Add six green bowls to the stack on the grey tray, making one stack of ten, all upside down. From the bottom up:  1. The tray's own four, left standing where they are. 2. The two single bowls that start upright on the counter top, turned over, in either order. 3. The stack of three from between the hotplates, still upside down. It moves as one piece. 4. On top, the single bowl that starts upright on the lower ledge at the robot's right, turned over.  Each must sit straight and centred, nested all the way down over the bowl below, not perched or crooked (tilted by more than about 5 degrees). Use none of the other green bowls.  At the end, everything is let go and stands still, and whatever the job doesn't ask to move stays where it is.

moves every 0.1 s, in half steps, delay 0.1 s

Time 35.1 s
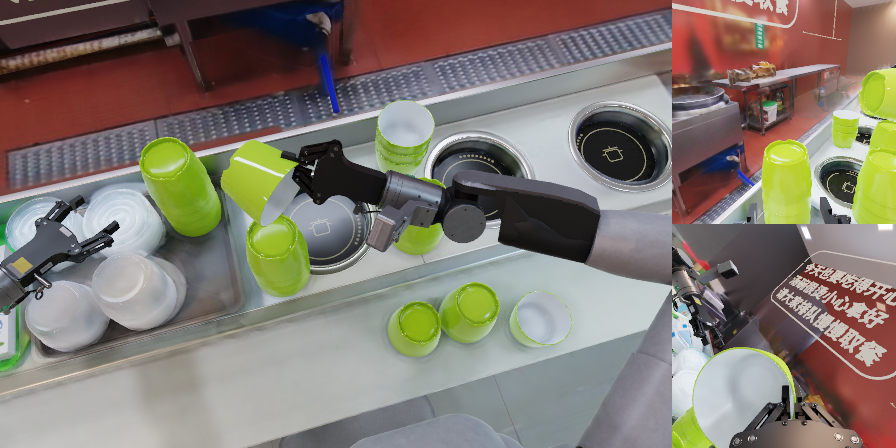C566 R476645340406473522535427558003e613649301 L406677336558523578580500440071e400678211

R451464491522496530498
R459470493517496524498
R467478493513496517498
R482488498506498510498
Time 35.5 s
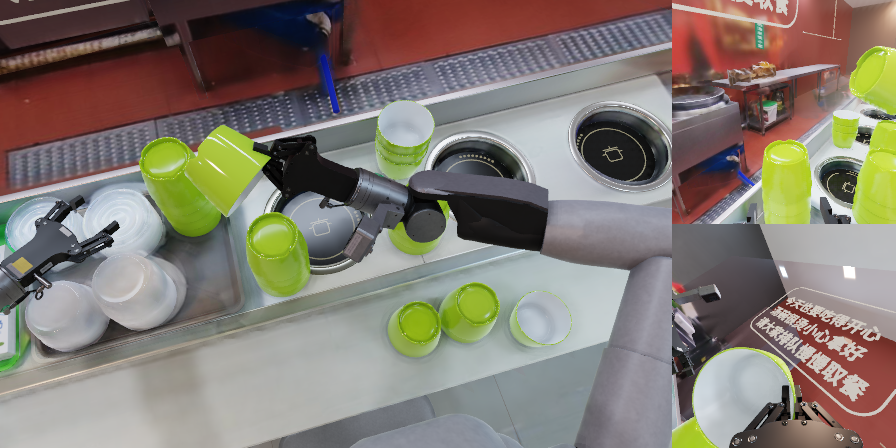C566 R469639339412456516546426550003e603652307 L406677336558523578580500440071e400678211

R492496498
hold
hold
hold
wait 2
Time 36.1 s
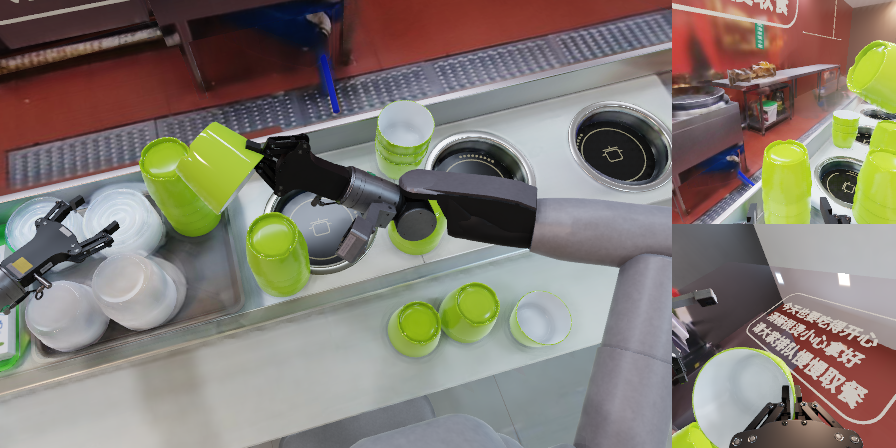C566 R467638339413453515547427549003e600653308 L406677336558523578580500440071e400678211

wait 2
L502498500500498498500e500500498
L511488507502498490500e500504500
L524478512502500480500e501508504
L535470516500500471500e503514507
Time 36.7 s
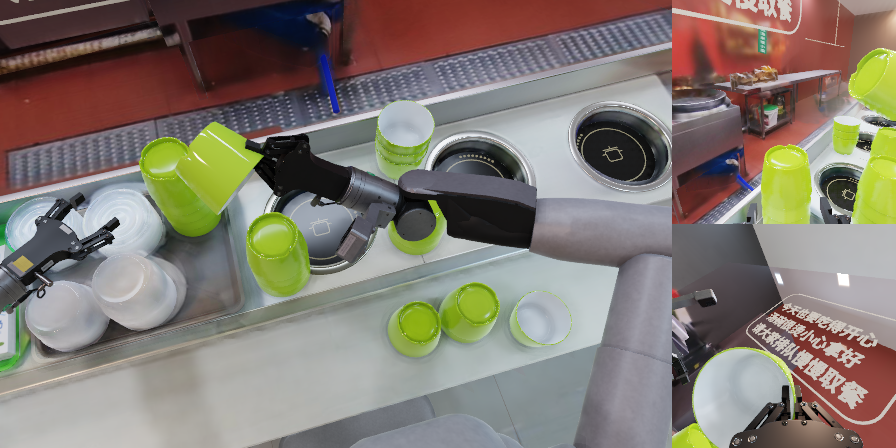C566 R467638339413453515548427549003e600653308 L407675337558519579581496441071e400679211

L543464518498500465500e504518509
L549460517495502458500e506520510
L554462514492504453500e506524510
L560464507490506451500e508528508
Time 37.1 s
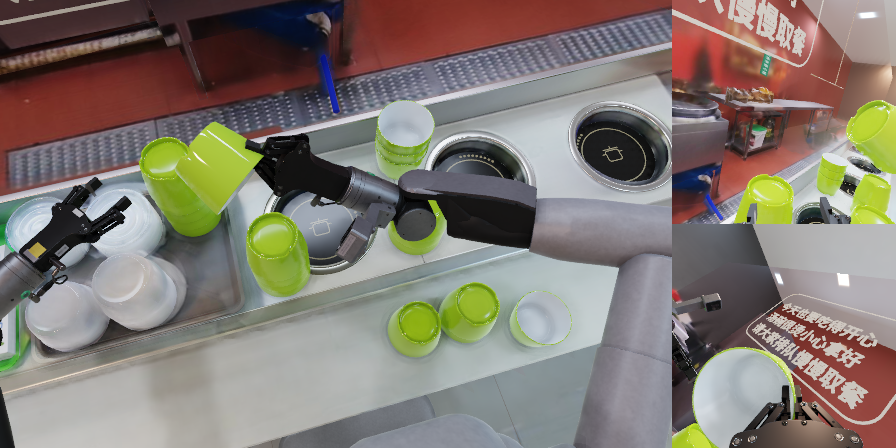C566 R467638339413453515548427549003e600653308 L415666341561503579576472442071e401682213

L566468500487510450500e509530506
L569474493482516451500e510530508
L571476487482520453500e510530508
L572478479483522457500e511528507
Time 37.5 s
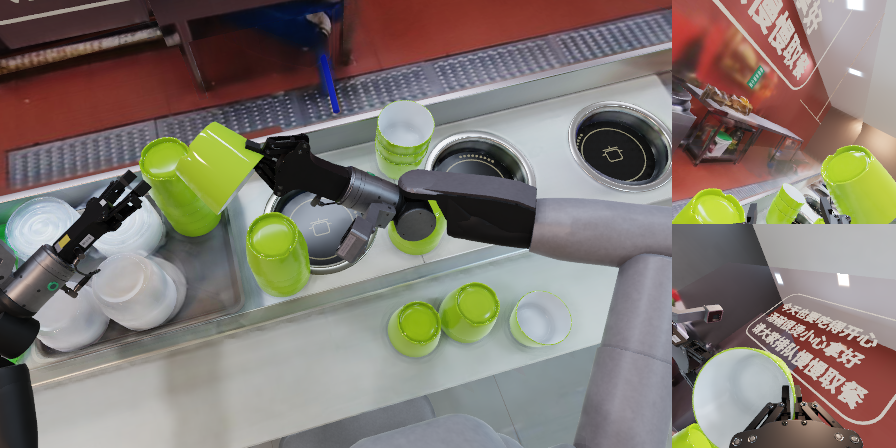C566 R467638339413453515548427549003e600653308 L428659340566487574554440441071e403688214

L572480469482526463500e511528505
L569480464483528467500e511528505
L562478461488526473500e512526503
L554482461491524477500e510522500
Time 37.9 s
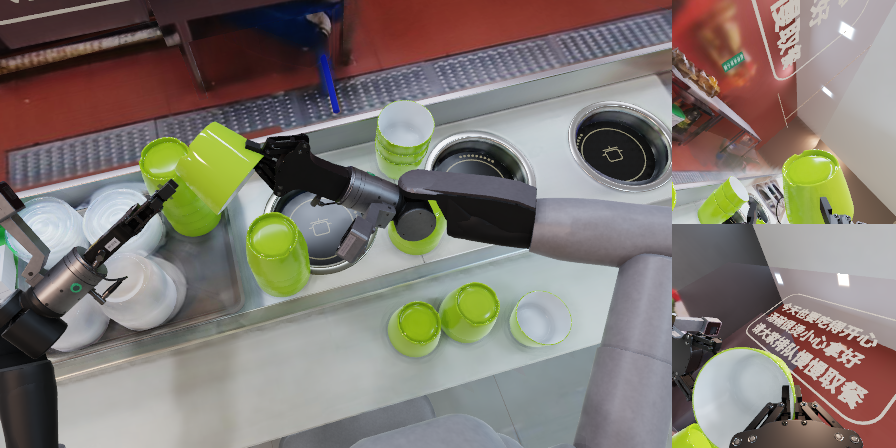C566 R467638339413453515548427549003e600653308 L444653333575476562521420444071e405694216

L545486465492520482500e508518500
L533490472494516488500e506514499
L520494482497510493500e504508501
L508498493e502504500
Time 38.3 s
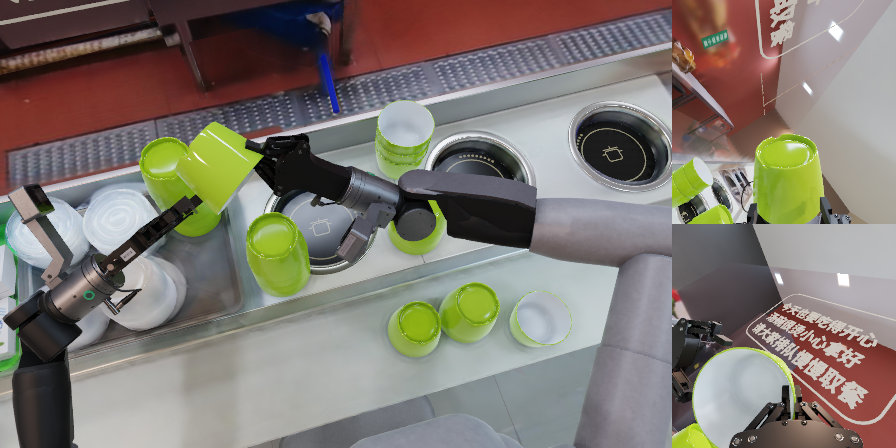C566 R467638339413453515548427549003e600653308 L451651327579471554506416445071e407697216

hold
hold
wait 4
L505498505
L510498510500502498500
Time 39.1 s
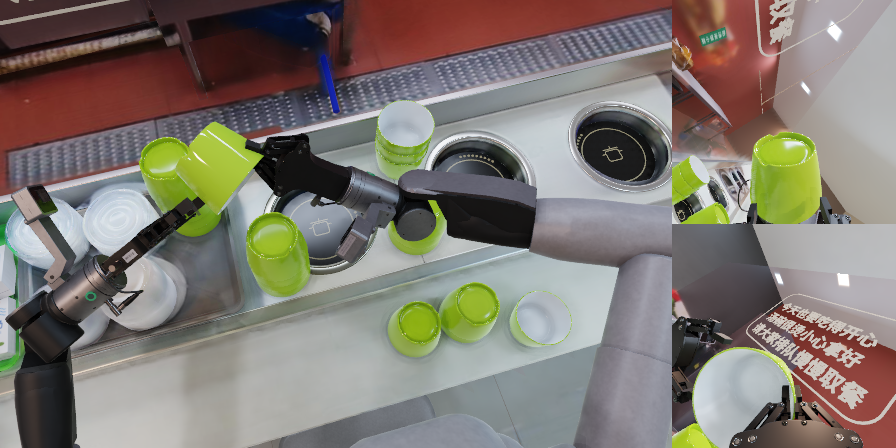C566 R467638339413453515548427549003e600653308 L452651327579471553506416446071e407697216

L513496513
L513498517500500498500e497492512
L513496515e494488509
L512496511
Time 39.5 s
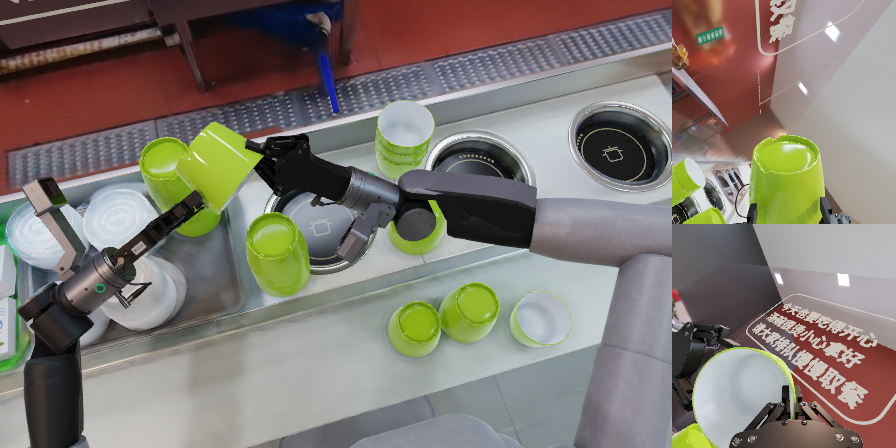C566 R467638339413453515548427549003e600653308 L455650330579469553504416445071e407697219

R495508493 L509492504
R493514484 L508490500
R491516484 L506494501
R490518481 L504494499
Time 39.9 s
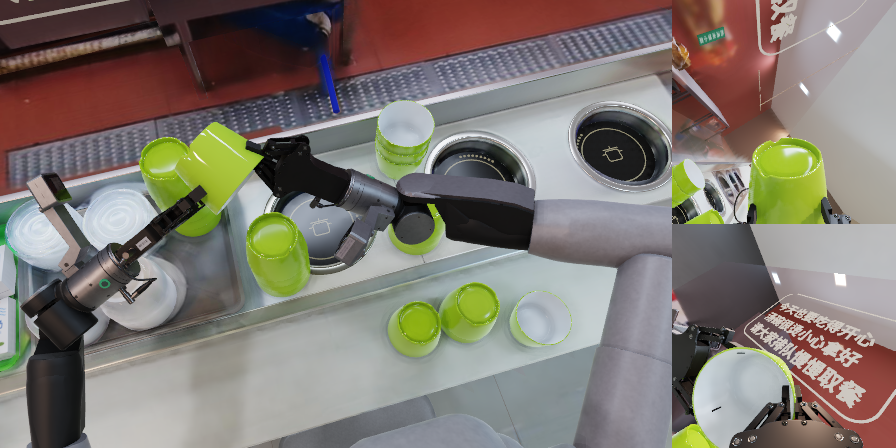C566 R468638339414452516549428548003e600653309 L455650331579470553504416446071e407696219

R488516481 L504496499e493488496
R488516481501496496498 L505496497e493486496
R488520479501496496498 L505494497
R489522477501496496498 L505494497
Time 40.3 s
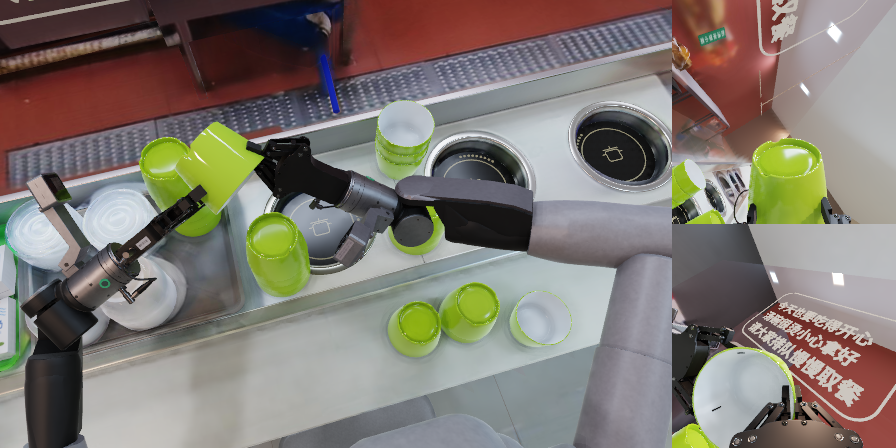C566 R468638339415451517551428547003e600654309 L455650331579470553505416446071e406695219

R489524475499494494514 L505494497
R487526475499494494508 L505494497
R484528478500486492509 L500496502505500503500
R481528485500478492500 L495498505507500508500
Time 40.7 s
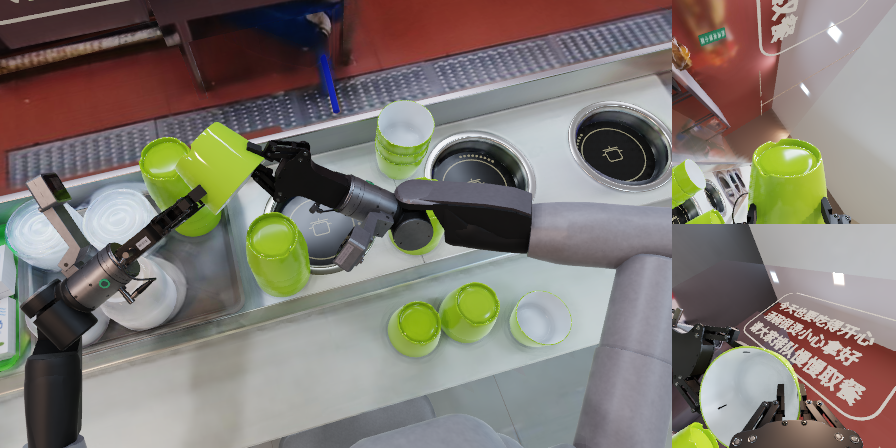C566 R468640338414452515549428549014e599654309 L455650331579470553506417445071e406694219

R475534490500472490506 L489498512508498512500e493484511
R475540492501468488500 L484498515509494516500e492478510
R473542492496470481509 L480500516508494518500
R471542492493474476507 L480500516509494516500
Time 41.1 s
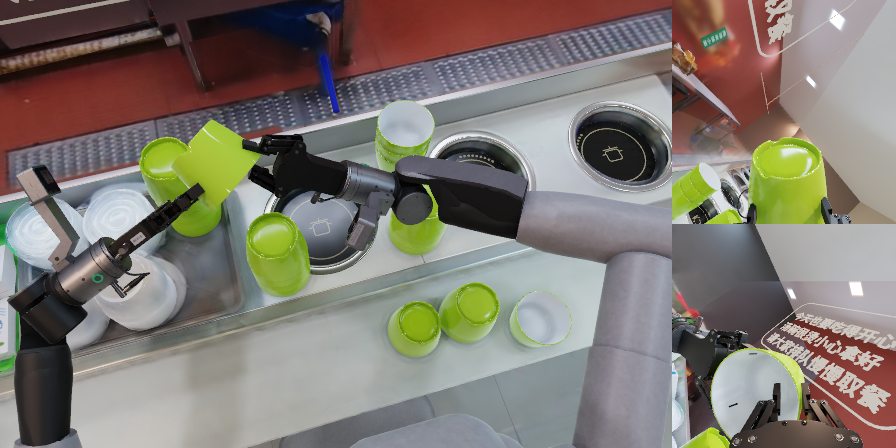C566 R465643339410456501537427557023e596654310 L453652333581477554516420442071e405692221

R474536490490476473511 L482494515511494517500
R474536490486480470508 L482496515511496517500
R474534488489482469512 L482494515511496517500e492474510
R476534488490482469508 L482496515511496517500e490470506
